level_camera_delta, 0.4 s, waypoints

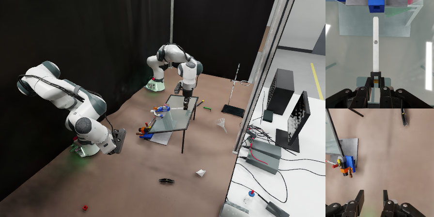R -251 796 723, 19 86 48, -22 51 -83, 36. L 182 846 1156, 0 100 -1, 31 1 95, 18. Camera 1122, 0 60 80, 100 0 0

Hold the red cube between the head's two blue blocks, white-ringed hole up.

R475508445489502506499 L498497506501500499483
